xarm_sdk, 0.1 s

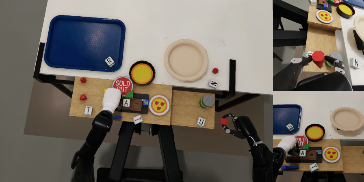R 371 -328 119, 18 71 -68, 96 2 27, 25, tips 0 100 182, 1 140 180, -8 100 123, -30 101 120, -51 110 120. L 427 155 53, 3 -34 -94, 100 0 3, 13, tips 12 111 183, 11 142 183, 14 106 127, 37 110 123, 59 116 121. Camera 226 54 1233, 22 2 -98, 9 -100 0
right.set_servo_cartesian([370.9, -328.1, 118.7, 158.7, -42.9, 105.8])
right.set_gripper_position(294)
right.move_thumb(-0.2, 100.3, 182.2)
right.move_index(1.0, 140.4, 179.7)
right.move_middle(-7.9, 100.3, 123.4)
right.move_ring(-29.7, 100.9, 120.0)
right.move_little(-51.3, 110.0, 120.0)
left.set_servo_cartesian([426.8, 154.8, 52.8, 178.0, 19.6, 89.1])
left.set_gripper_position(147)
left.move_thumb(11.8, 111.4, 182.8)
left.move_index(11.2, 142.3, 183.0)
left.move_middle(14.4, 105.7, 127.1)
left.move_ring(36.8, 110.2, 123.0)
left.move_little(58.9, 116.0, 120.7)

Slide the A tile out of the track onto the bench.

right.set_servo_cartesian([370.6, -328.0, 118.7, 158.9, -43.0, 105.7])
right.set_gripper_position(112)
right.move_thumb(-0.1, 99.4, 182.5)
right.move_index(1.0, 140.7, 179.8)
left.set_servo_cartesian([427.2, 155.1, 41.6, 177.8, 20.1, 89.2])
left.set_gripper_position(163)
